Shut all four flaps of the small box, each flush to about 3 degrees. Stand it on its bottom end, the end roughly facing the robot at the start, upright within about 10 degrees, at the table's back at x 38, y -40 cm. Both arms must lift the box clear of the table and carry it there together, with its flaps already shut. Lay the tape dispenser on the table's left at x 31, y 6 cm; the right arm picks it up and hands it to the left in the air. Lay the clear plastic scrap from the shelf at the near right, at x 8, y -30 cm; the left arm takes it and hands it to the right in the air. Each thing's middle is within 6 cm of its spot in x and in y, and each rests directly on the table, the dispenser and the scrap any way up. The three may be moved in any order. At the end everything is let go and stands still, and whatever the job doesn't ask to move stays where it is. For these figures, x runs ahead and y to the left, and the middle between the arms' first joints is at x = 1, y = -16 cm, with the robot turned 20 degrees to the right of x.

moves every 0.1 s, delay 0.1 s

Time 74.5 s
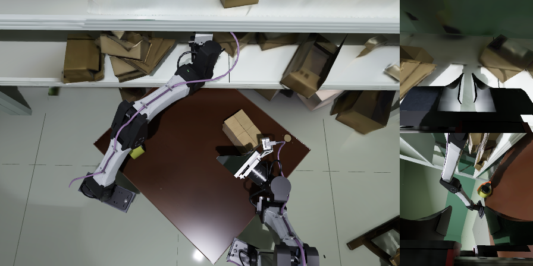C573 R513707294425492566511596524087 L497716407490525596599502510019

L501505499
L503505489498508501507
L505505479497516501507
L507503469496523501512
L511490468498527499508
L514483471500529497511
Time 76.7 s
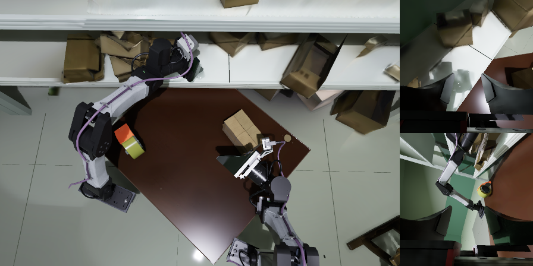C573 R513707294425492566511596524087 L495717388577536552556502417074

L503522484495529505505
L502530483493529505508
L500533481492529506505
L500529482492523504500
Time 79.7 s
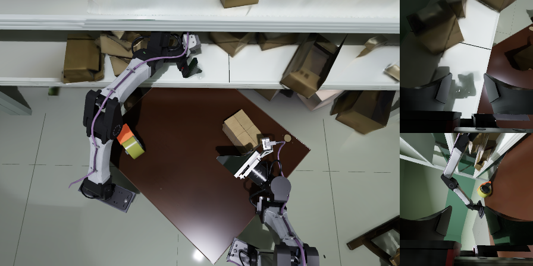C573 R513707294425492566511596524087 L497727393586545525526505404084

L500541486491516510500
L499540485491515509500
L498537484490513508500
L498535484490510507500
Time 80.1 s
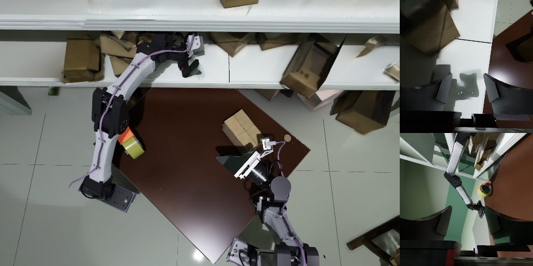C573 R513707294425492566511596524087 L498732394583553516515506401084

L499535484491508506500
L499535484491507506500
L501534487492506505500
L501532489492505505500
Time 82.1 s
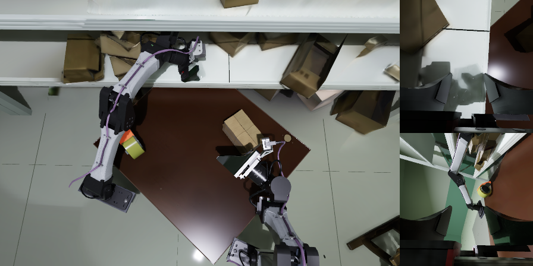C573 R513707294425492566511596524087 L497740392581558507507502400084

L498505497497499502500
L498505497497499502500
L498505497497499502500
L498505497497499502500
L498504497497499502500
L498505497497499502500
L498504497497499502500
L498504497497499501500
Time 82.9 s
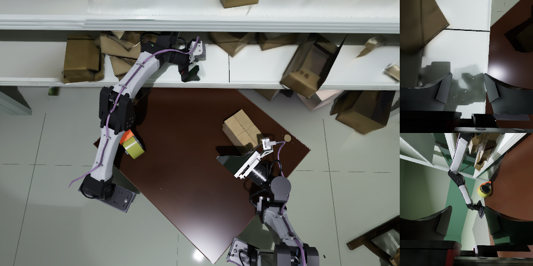C573 R513707294425492566511596524087 L497740392581558507507502400084

L498504497
L498504497
L498504497498499501494
L498504497498499501494
L498504497498499501488
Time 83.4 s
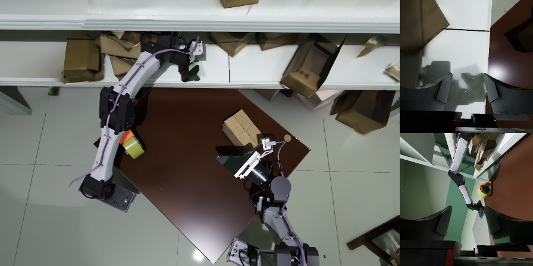C573 R513707294425492566511596524087 L497740391581558507507502400081

L498504498498499501488
L498504499498499501488
L498504501499499501488
L497504501500499501488
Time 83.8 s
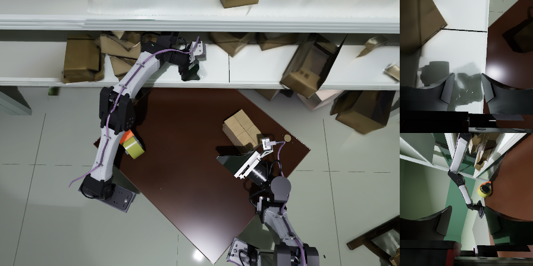C573 R513707294425492566511596524087 L498740390581558505507499400065

L497504502500499501488
L498504501500499501488
L498504501500500501488
L498504501500500501494
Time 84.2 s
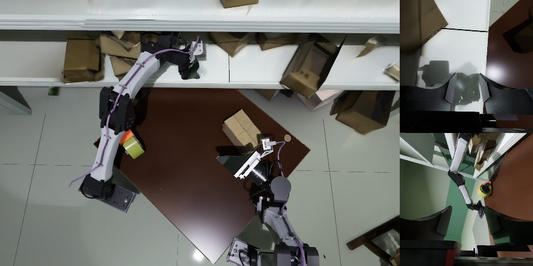C573 R513707294425492566511596524087 L498740390581559506508499400059

L498504501500500501494
L498504501500500501494
L498504501500500501504
L498504501
L498504501
L498504501
L498504501
L498504501
L498504501
L498504501
L498504501
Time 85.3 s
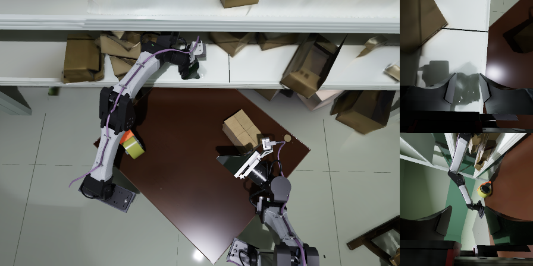C573 R513707294425492566511596524087 L498740391581559506508499400059

L498504501
L498504500
L498503500
L499494498501500498500
L499484495501500496500
L499475493501500494500
L499466492501500492500
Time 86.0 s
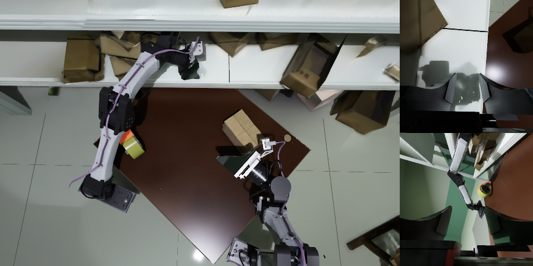C573 R513707294425492566511596524087 L497740390581558506508499400059

L504460488501501490500
L510454484502502488500
L518454481504503486500
L525454481506504485500
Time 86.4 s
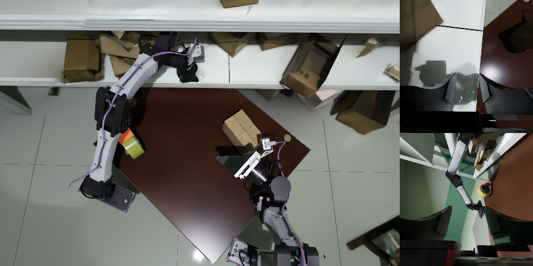C573 R513707294425492566511596524087 L496740385582558504510494401059

L532453479508506484500
L537452478509507483500
L539450476508507481500
L538448476508507480500
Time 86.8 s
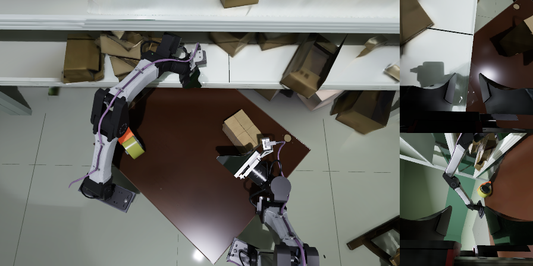C573 R513707294425492566511596524087 L501739378584555502509490401059

L535445474505505478500
L532442472502503477500
L527438468497500475500
L525426486506501475500
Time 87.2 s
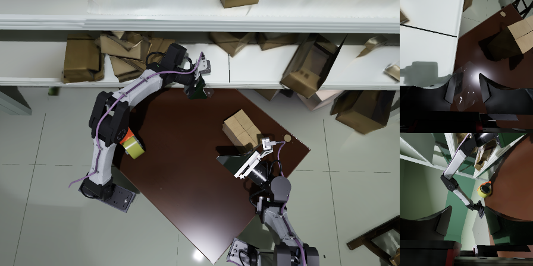C573 R513707294425492566511596524087 L505745366585553496510476404058

L523408507516501473500
L524399519524503473500
L520406519525504475500
L517414515524505478500
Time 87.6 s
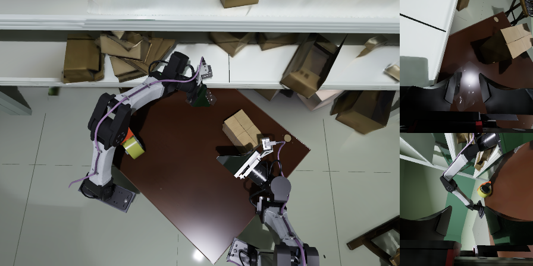C573 R513707294425492566511596524087 L507744361587549495514466407058

L515419514523506479500
L514424513522505481500
L514429501514502479500
L511439492505497479500
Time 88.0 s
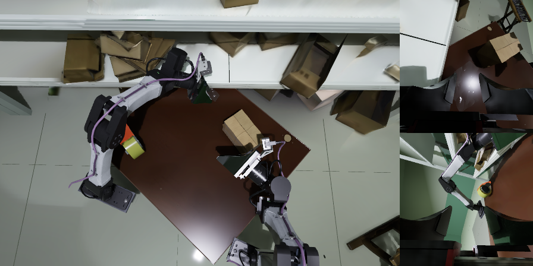C573 R513707294425492566511596524087 L510732361592539496508471405058

L509452482495494480500
L510460479490492480500
L510461480488491480500
L512457478488491479500
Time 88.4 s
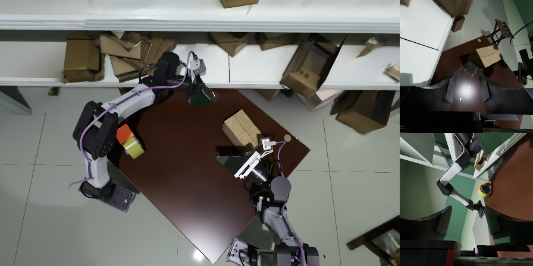C573 R513707294425492566511596524087 L508727352596528498512454412058

L512452478489490478500
L511450479490489478500
L510451481489488478500
L509451483489486479500
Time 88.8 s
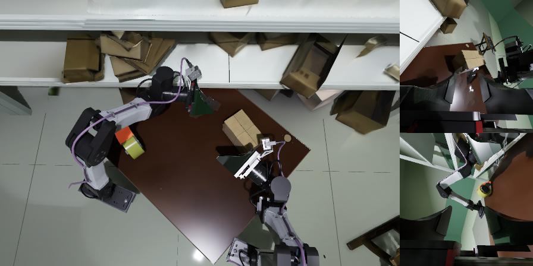C573 R513707294425492566511596524087 L509722341599516499510434426058

L508452484488485479500
L507452484488484478500
L506451484488484478500
L505452485487483478500
